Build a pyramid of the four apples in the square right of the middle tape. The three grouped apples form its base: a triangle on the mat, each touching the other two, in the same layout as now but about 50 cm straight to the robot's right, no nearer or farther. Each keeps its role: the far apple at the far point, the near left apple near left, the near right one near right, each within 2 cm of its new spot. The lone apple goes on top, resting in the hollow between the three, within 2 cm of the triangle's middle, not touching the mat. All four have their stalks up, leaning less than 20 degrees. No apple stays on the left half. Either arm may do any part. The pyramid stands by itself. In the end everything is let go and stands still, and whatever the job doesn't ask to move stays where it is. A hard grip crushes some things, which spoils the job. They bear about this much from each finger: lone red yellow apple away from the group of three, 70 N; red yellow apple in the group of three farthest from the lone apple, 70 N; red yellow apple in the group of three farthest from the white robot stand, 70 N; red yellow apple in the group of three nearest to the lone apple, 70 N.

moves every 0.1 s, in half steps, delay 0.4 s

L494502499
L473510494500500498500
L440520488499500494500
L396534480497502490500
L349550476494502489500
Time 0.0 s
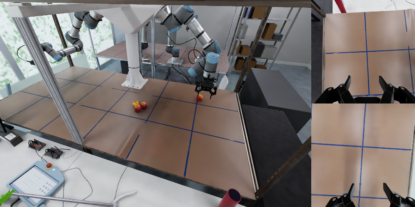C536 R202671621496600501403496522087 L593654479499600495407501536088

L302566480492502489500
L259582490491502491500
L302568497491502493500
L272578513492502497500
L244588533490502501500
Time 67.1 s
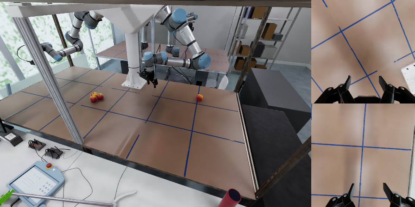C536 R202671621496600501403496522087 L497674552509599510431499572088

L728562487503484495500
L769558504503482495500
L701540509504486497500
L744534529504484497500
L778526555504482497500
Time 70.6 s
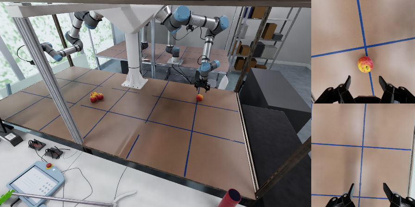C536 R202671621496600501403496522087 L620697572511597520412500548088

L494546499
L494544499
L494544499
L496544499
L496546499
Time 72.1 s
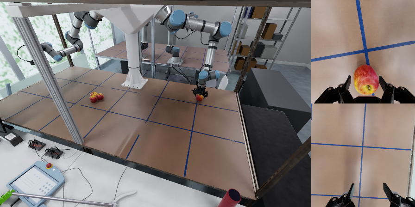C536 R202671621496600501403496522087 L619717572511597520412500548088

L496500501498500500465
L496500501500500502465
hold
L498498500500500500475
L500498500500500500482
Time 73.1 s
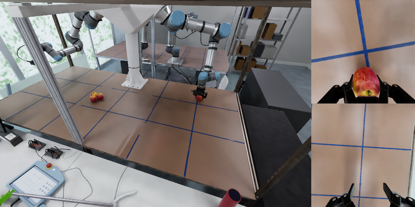C536 R202671621496600501403496522087 L618719572511597520412500548071

L500472500
L498442500
L502414502
L494382503
L488356502
L474342503
L462334503
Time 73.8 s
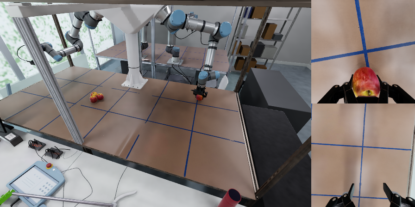C536 R202671621496600501403496522087 L618715571511597520412500548071

L466370505
L475410505
L484448504
L492474503
L496488503
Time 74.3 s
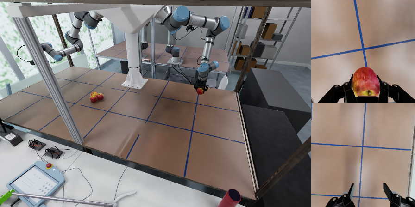C536 R202671621496600501403496522087 L615693571511597520412500548071

L498494502
hold
hold
hold
hold
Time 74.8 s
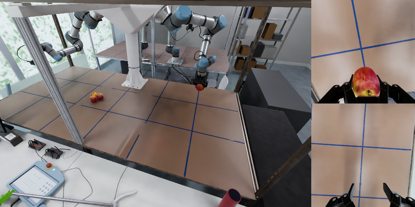C536 R202671621496600501403496522087 L613687571511597520412500548071

hold
hold
hold
hold
hold
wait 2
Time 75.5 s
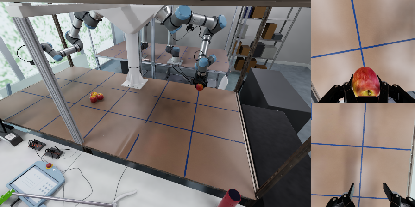C536 R202671621496600501403496522087 L613686572511597520412500548071

hold
L491504493
L468510476500496500490
L433520451498490500490
L387532423498484500490
L333538398498478500490
L280540379498472500490
L313530402498478500490
L276524397498474500490
L238514398498470500490
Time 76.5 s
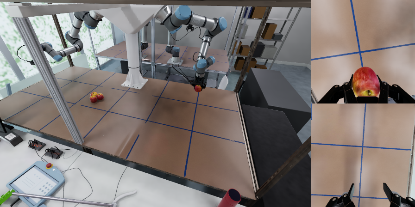C536 R202671621496600501403496522087 L607689566510598520411500545071

L283508420498476500490
L241496422500470502490
L305492448500478502490
L259478450500472502490
L217458456500468502490
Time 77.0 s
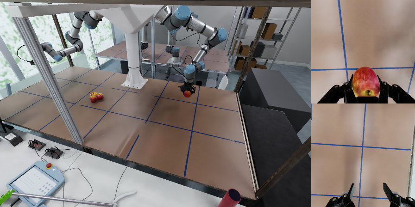C536 R202671621496600501403496522087 L575694550508598520405501533071

L265462467500474500490
L231442478502470500490
L303454490502478500490
L272436501502474500490
L254418513502472502490
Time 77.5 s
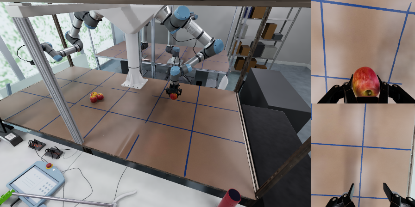C536 R202671621496600501403496522087 L540692540504598520402500519071

L300430515502476502490
L290416527502476502490
L297408536502476500490
L306404542502476500490
L328410543502478500490
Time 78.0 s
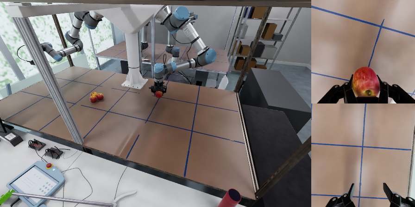C536 R202671621496600501403496522087 L501683538501598521400500504071

L370426536502482500490
L415450526502488500490
L450470517502494500490
L473484512
L487492508
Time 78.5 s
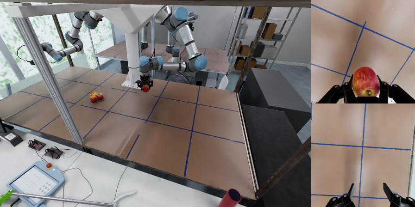C536 R202671621496600501403496522087 L473670543498598522400500492071

L495496505
L498498502
hold
L494502499
L475512493500496500490
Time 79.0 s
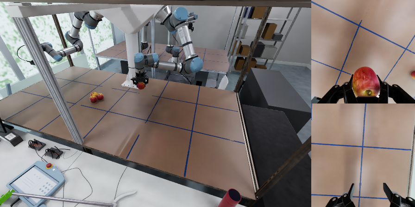C536 R202671621496600501403496522087 L467667545498597522401500489071

L444528485498492500490
L406546478498488498490
L365564472496484499490
L325578471495478497490
L287590476495474497490
L254596487495470497490
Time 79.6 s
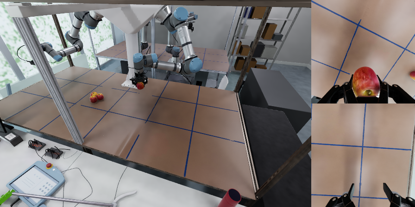C536 R202671621496600501403496522087 L462668545498597523401500487071

L303576494498476498490
L285574507498474498490
L267572524498472498490
L235572540496466501490
L285556537498472500490
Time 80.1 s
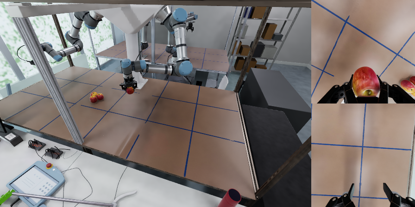C536 R202671621496600501403496522087 L433681541497598520403502475071

L273550555498470500490
L266542572498468502490
L250534590500466502490
L301524578500472502490
L302516587500472502490
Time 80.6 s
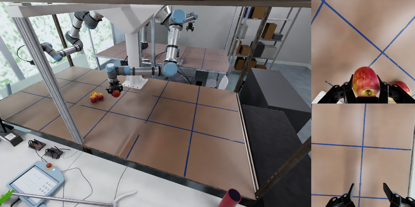C536 R202671621496600501403496522087 L399690545494598519408502461071

L311508596501472504490
L311500606501470504490
L319494611503470504490
L341488604503472504490
L371486590503478504490
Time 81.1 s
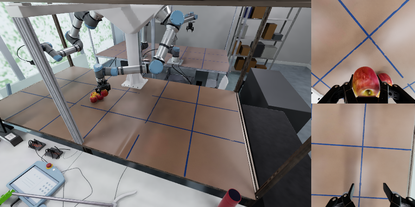C536 R202671621496600501403496522087 L370694556491598518414501448071

L406488567503484504490
L439492545500490502490
L465496525500494502490
L482498513
L492500503
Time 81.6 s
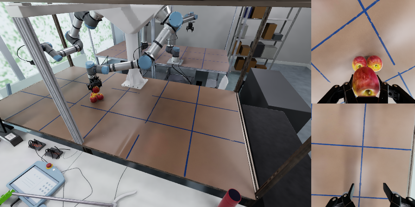C536 R202671621496600501403496522087 L343693573486598517423501436071

hold
hold
hold
hold
L503510495
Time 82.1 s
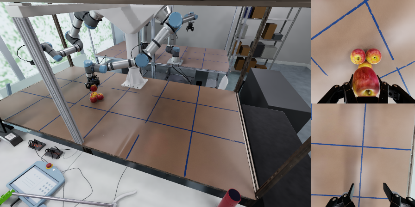C536 R202671621496600501403496522087 L339693576485597517425500434071

L507518493
L509526491
L511534488
L513540488
L513544488
L511542490
L509538493
L505530495
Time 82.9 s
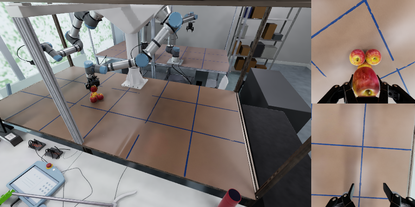C536 R202671621496600501403496522087 L339695575485597517425500434071

L504524497
L500512500500500500517
L500506500500500500517
L500502500500500500517
L500500500500500500517
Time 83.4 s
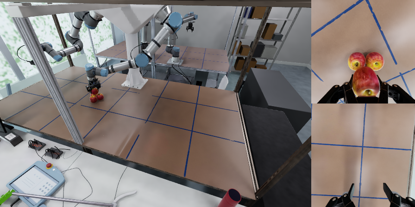C536 R202671621496600501403496522087 L341701574485597517425500434071

L500500500500500500516
hold
L502490500
L502478500
L502452500
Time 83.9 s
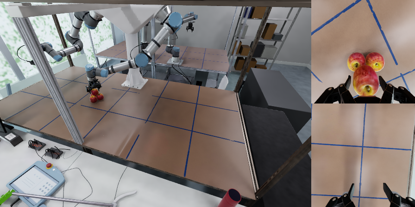C536 R202671621496600501403496522087 L340702574485597517425500434088

L504430499
L502404500
L498382502
L489370512
L482364519
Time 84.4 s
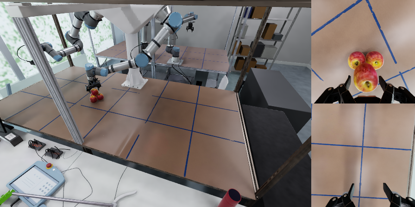C536 R202671621496600501403496522087 L340698574485597517425500434088

L474364530
L463360539
L470392532
L479426521
L487456510
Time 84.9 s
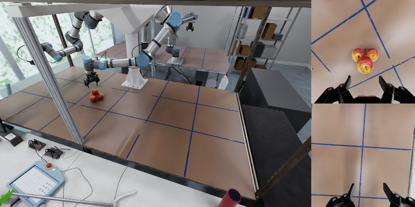C536 R202671621496600501403496522087 L339683576485597517425500434088

L494476503
L498488500
L500492498
L500496498
hold
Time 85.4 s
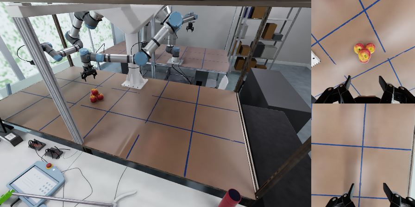C536 R202671621496600501403496522087 L335668580485597517425500434088

hold
hold
hold
hold
hold
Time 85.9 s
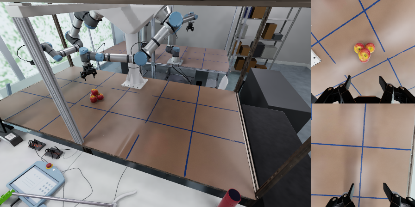C536 R202671621496600501403496522087 L335667580485597517425500434088

hold
hold
hold
hold
hold
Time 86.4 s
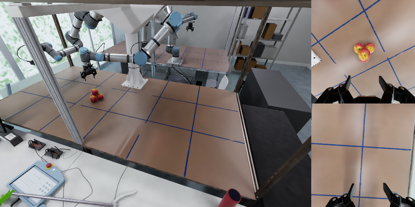C536 R202671621496600501403496522087 L335667580485597517425500434088

hold
hold
hold
hold
hold
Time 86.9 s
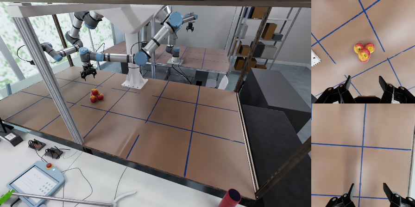C536 R202671621496600501403496522087 L335667580485597517425500434088

done
